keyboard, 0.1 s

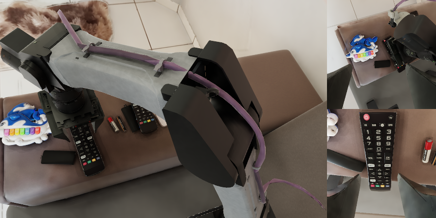R -116 519 196, -7 100 5, 90 4 44, 56. L -272 292 199, 26 68 68, 94 -33 -3, 82. Camera 578, 13 88 45, 99 -15 0

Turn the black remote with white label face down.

R> f7 l1 x1 L> x1
